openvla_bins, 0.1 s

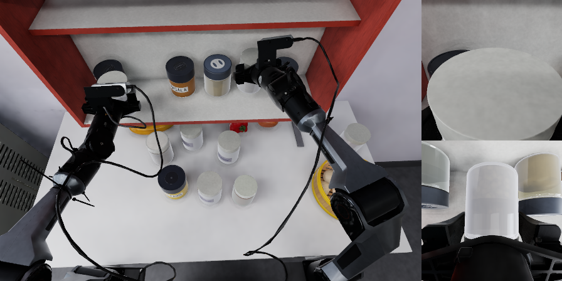R 122 -217 701, -17 -48 86, -98 17 -10, 78. L -257 -138 659, -3 -72 69, 100 -5 0, 77. Camera 803, -1 -51 -86

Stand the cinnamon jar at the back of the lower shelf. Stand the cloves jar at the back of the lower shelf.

128 128 138 128 130 129 96 136 113 139 129 128 130 95
